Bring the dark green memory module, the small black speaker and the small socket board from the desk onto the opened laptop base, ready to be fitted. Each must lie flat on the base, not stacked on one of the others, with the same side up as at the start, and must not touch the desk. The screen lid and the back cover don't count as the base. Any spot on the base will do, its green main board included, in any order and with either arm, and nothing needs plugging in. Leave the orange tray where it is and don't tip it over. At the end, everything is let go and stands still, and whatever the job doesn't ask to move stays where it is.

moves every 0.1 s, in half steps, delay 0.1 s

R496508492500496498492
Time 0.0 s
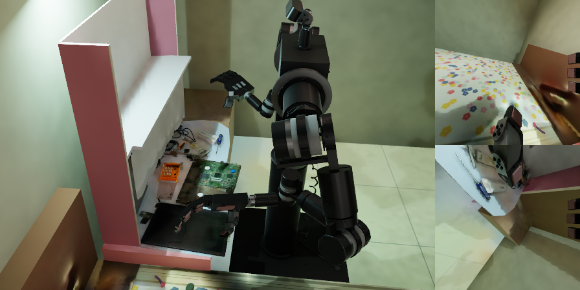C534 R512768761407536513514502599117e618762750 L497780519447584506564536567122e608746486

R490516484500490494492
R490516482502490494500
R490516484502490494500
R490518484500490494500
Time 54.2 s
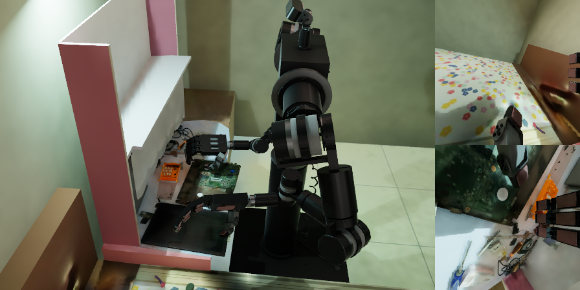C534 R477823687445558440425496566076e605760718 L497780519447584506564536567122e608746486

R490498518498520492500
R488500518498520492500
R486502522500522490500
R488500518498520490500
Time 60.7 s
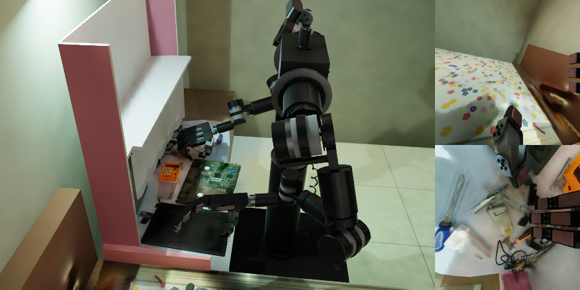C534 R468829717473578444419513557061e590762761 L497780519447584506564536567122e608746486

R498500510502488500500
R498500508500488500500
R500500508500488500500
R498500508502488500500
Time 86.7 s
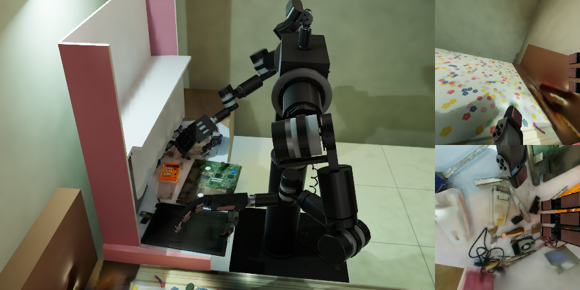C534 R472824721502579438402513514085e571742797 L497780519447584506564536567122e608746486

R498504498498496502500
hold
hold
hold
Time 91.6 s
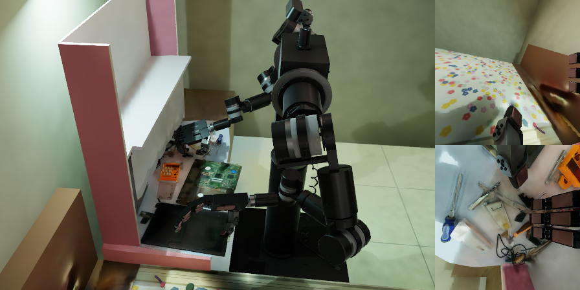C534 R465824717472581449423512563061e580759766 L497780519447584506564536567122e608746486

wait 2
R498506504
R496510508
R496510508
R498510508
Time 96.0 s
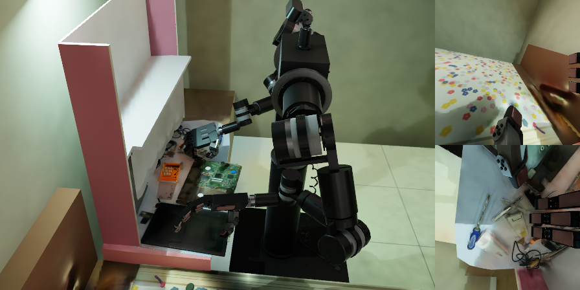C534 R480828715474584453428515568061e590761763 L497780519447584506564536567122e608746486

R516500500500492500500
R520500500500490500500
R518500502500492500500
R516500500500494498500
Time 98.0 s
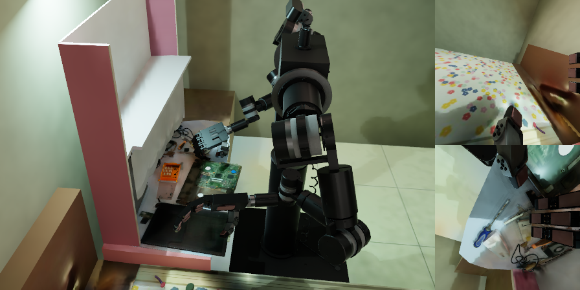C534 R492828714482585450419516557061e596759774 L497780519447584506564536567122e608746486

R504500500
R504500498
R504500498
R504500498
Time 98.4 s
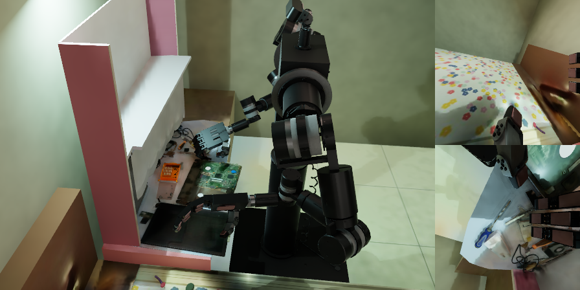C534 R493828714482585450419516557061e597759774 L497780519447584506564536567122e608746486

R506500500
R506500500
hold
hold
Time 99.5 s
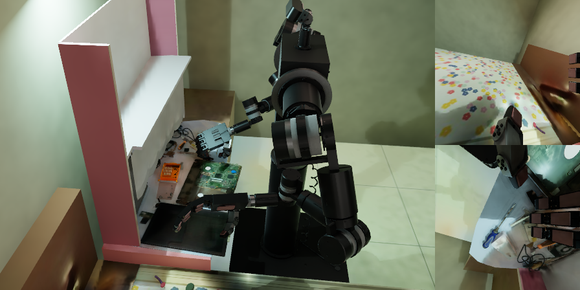C534 R497828713480587454424516563061e600760768 L497780519447584506564536567122e608746486

R518500490500524496500
R518498490500524498500
R516500490500524498500
R514500490500522498500
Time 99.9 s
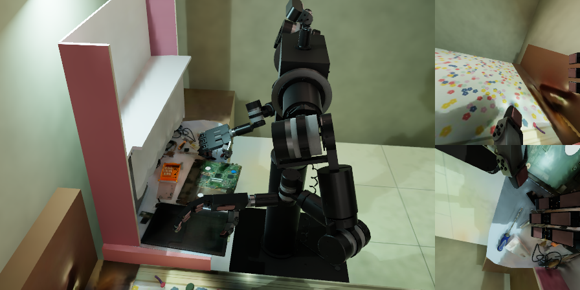C534 R500828712474587459438517577061e604763756 L497780519447584506564536567122e608746486

R510500492500514498500
R508500492500514498500
R508500492500520500500
R506500492500512500500
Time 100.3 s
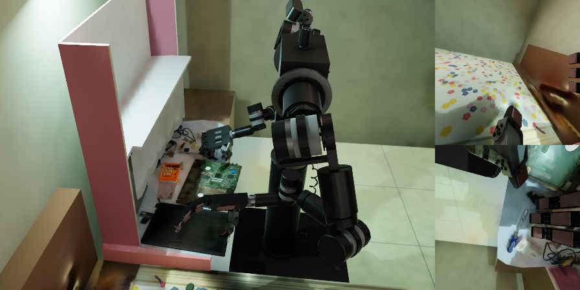C534 R503828711469588463450518585061e605764746 L497780519447584506564536567122e608746486

R508500492500512500500
R508500494500516500500
R508500492498514498500
R504500496500508498500
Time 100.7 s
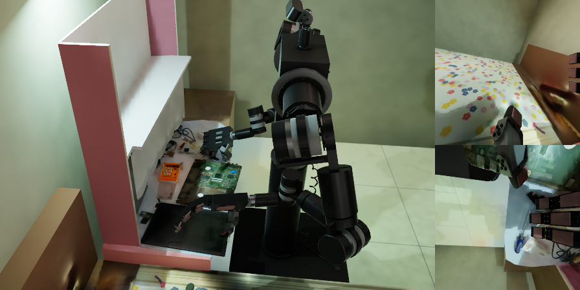C534 R504828710465588467460518590061e605764738 L497780519447584506564536567122e608746486

R504500496500508500500
R506500494500512500500
R504500494500510500500
R504500494500510500500
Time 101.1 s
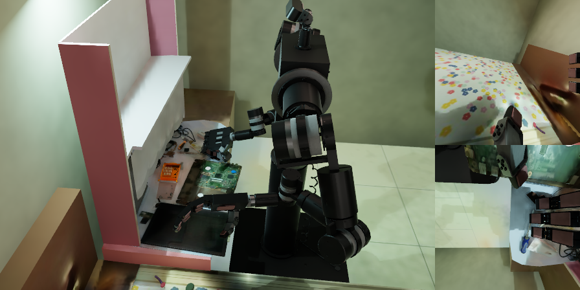C534 R505828709463588470467518593061e604763733 L497780519447584506564536567122e608746486

R504500496500506500500
R502500496500506500500
R502500498500510500500
R502500496500508500500
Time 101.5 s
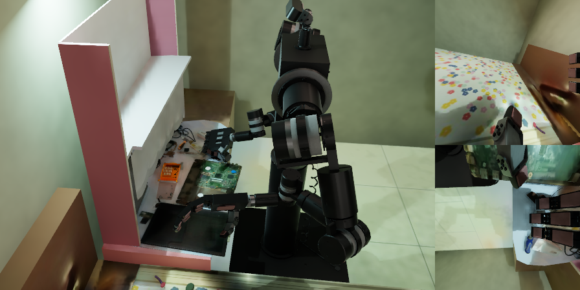C534 R506828708461588472473518595061e603763729 L497780519447584506564536567122e608746486

R504500496500508498500
R504500496500510500500
R502500496500506500500
R502500496500506500500
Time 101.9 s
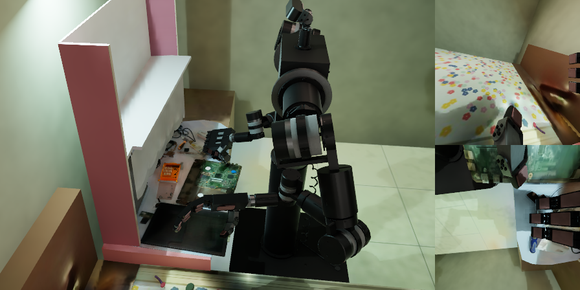C534 R507828708460588475479518596061e602762725 L497780519447584506564536567122e608746486

R502500498498510500500
R504500496500510500500
R504500496500510500500
R504500496500508498500
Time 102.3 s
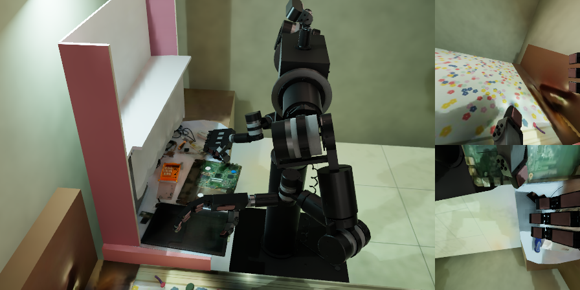C534 R508828707458588478487518597061e601762722 L497780519447584506564536567122e608746486

hold
hold
hold
hold
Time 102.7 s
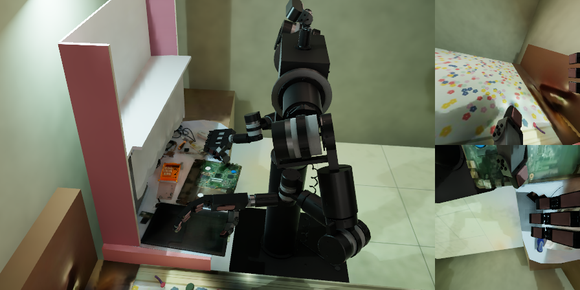C534 R508828707458588479489518598061e600761720 L497780519447584506564536567122e608746486

hold
R504500498500510502500
R510500498500520502500
R510498498500522500500
R510498498500522500500
R510500496500522500500
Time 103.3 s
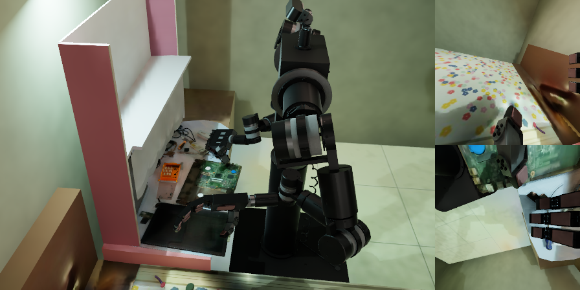C534 R510828707454588485503518598061e597760715 L497780519447584506564536567122e608746486

R510500496500522500500
R510498498500522500500e466492486
R510498498500522500500e462494490
R500498498500510500500
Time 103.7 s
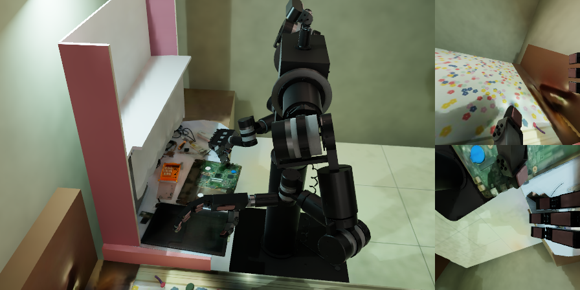C534 R513828707452588494521518596061e591758710 L497780519447584506564536567122e608746486

hold
R498476502
R494454504
R500474506502486506500
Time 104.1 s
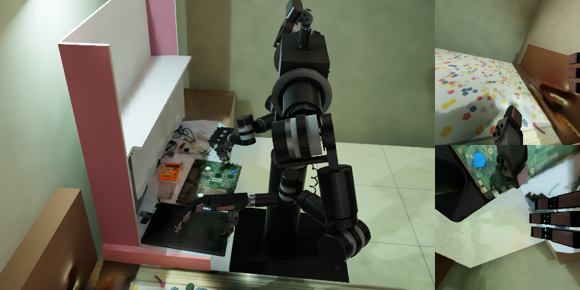C534 R512824707453588495523518596061e591758710 L497780519447584506564536567122e608746486

R508496506502470510500
R516502510502466508507e554524572
R514502512504466508507e548520578
R512500512504466510505
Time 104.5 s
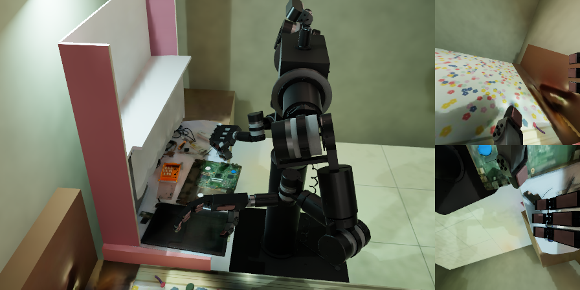C534 R514822708449585485501518598068e600762721 L497780519447584506564536567122e608746486

R514500510504466510500
R514502512504466508500
R514502512504466508500
R514502514504466510507
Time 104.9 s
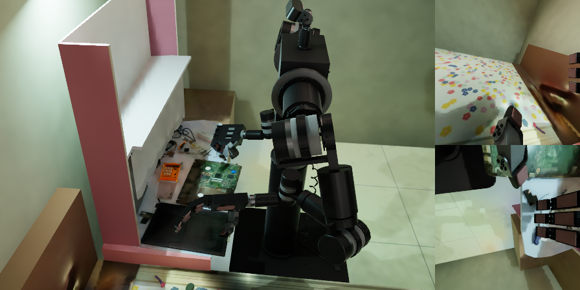C534 R516822710449581473473515595072e610763738 L497780519447584506564536567122e608746486

R512502512504466510507
R510502512504466510505e546486570
R508502514504466510500e548482564
R506506514502468512500
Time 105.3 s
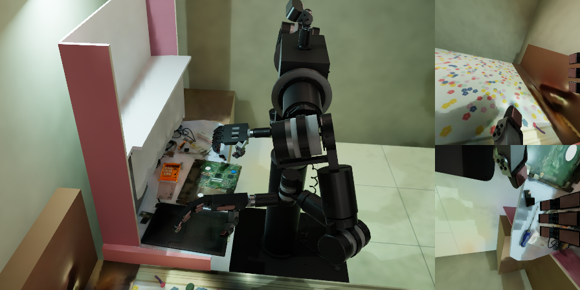C534 R518822711451578461447509584082e618761755 L497780519447584506564536567122e608746486

R496506510500468514500
R490506512500470516490e516482554
R486508512498472518490e514484542
R496508510500484510500
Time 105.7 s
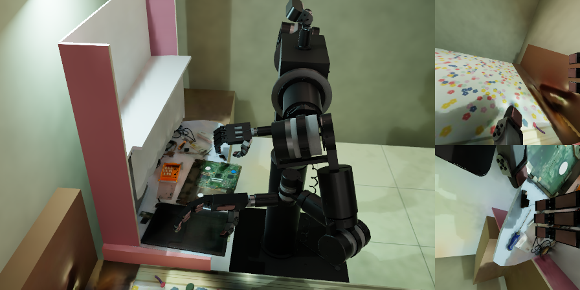C534 R516823712453571447428503569072e621758768 L497780519447584506564536567122e608746486

R492504508502484510494
R488506502498478514494e494494524
R488506508500482512500e502494514
R492508508502484510495
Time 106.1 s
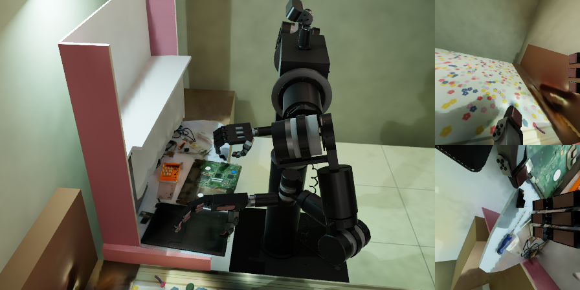C534 R514824713455565439419497558065e620756774 L497780519447584506564536567122e608746486

R490506504500484510495
R490504506500484510500
R492504504500486510500e498498504
R492504504500488508494e504502496
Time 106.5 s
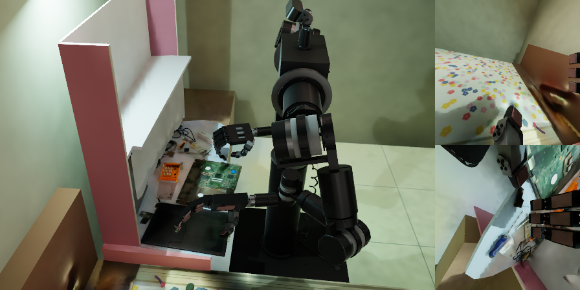C534 R513825714458561433412492548060e616755779 L497780519447584506564536567122e608746486

R494504504500490506494
R494504504500490506500
R494502502500490506500
R494502502500492506500
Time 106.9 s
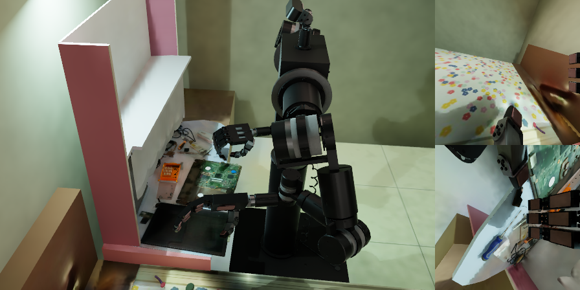C534 R511826714461559429409488540054e615756779 L497780519447584506564536567122e608746486

R496502502500492506500
R496502502500494504500
R496502500500494504495
R496502502500494504495e504504486
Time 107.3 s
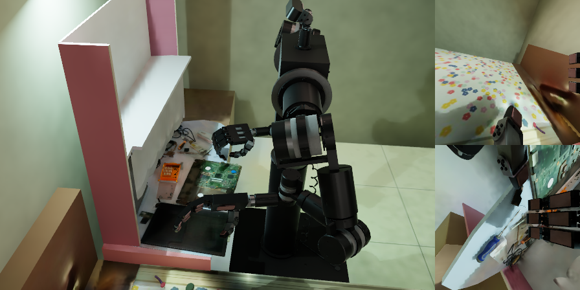C534 R510826715463557427408484535051e615756778 L497780519447584506564536567122e608746486

R496502502500494504500e504506486
R496502502500494506500
R496502502500492504500
R496502500500492504500
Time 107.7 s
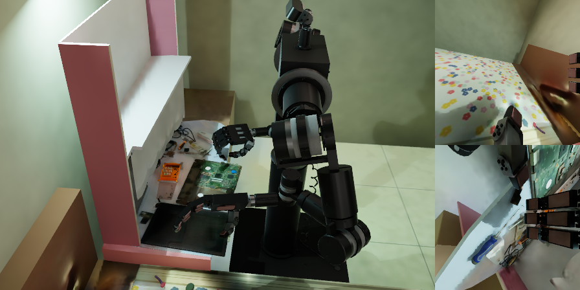C534 R510827715464555425407481530048e614757776 L497780519447584506564536567122e608746486

R494502502500494506500e500508478
R494504502500494504500e502508476
R496504502500496504500
hold
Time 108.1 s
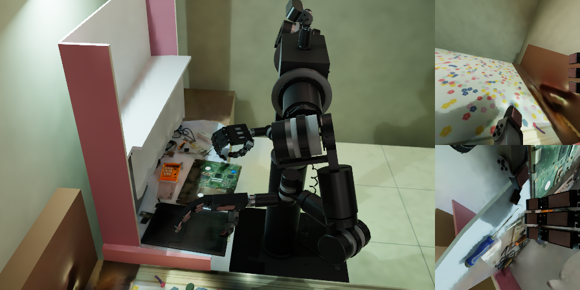C534 R509827715467554423406478526048e613758774 L497780519447584506564536567122e608746486

hold
hold
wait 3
R504500506506500492505
R506502512512502484505
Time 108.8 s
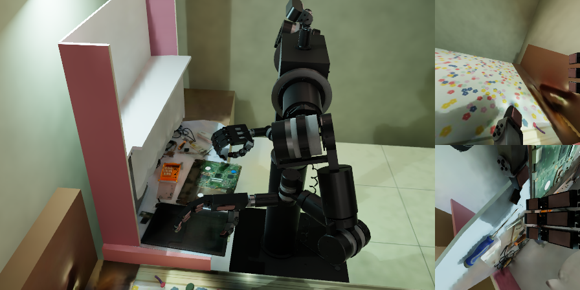C534 R509827715467555423406479525050e613758774 L497780519447584506564536567122e608746486

R508502518514504484505
R508500516514504484505e544488504
R506504512512502488500e534494494
R504508510508502492500
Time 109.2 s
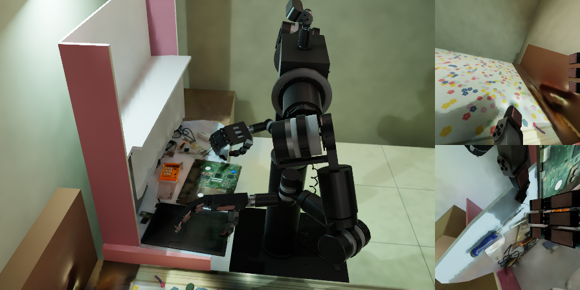C534 R510828718473566430404488525057e620755777 L497780519447584506564536567122e608746486

R502510504
R500512502
R500510500
R504504502
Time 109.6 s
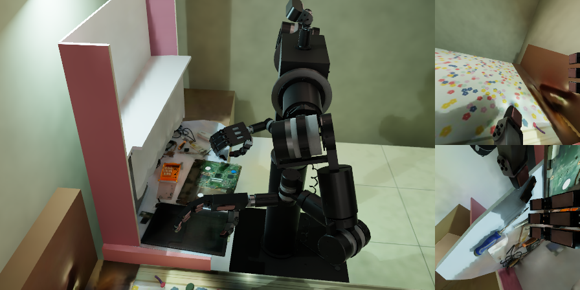C534 R510830719475569432404490525057e621755777 L497780519447584506564536567122e608746486

R510500504
R508500504
R508502504
R508500506
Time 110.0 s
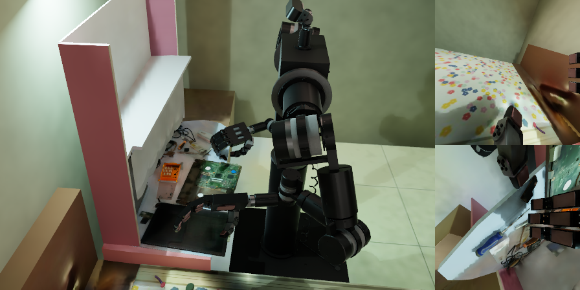C534 R512830720475569432404490525057e622754777 L497780519447584506564536567122e608746486

R506500504
R506502504
R506500504
R506500502
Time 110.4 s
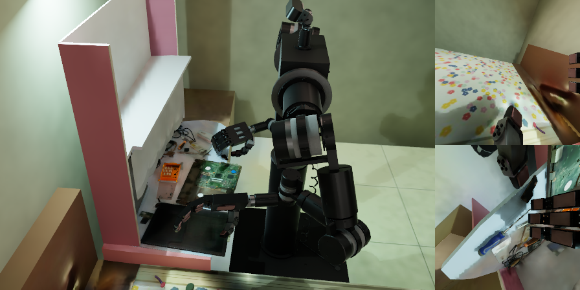C534 R513830721475569432404490525057e623754778 L497780519447584506564536567122e608746486

R504500502
R504500504
R504500504
R504502502
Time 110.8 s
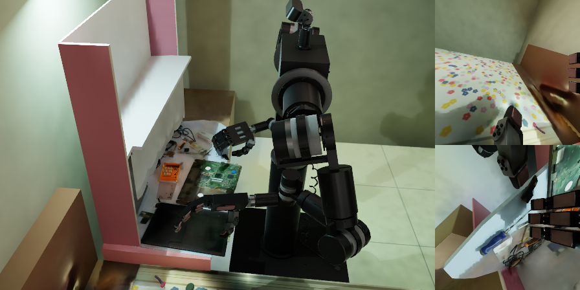C534 R514831721475569432404490525057e623754778 L497780519447584506564536567122e608746486

R504502502
R504500502
R506500502
R506500502
